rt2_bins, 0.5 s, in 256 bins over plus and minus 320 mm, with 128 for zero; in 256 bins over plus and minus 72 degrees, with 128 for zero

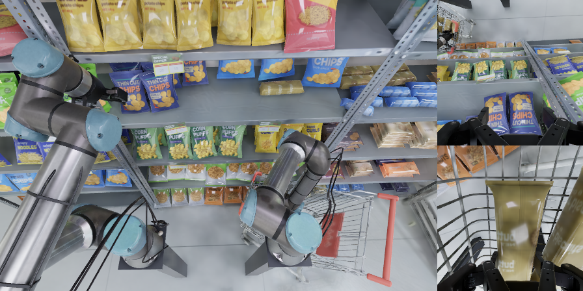R 308 -289 -704, -37 31 -88, -38 -91 -16, 59. L 366 331 309, 45 -2 -89, 2 100 -1, 88. Camera -160 -4 877, 53 -1 -85, -2 -100 1

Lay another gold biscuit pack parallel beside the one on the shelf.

0 128 128 127 128 128 128 85 128 128 128 128 128 128 0
